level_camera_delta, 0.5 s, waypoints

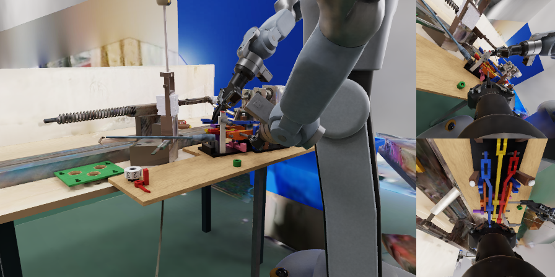R 18 195 1000, -53 79 -29, 47 -1 -88, 9. L 134 228 906, -12 36 93, 62 -70 35, 15. Camera 307, 0 25 97, 100 0 0

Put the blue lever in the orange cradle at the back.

R502518502500499501491 L500500500500500500485
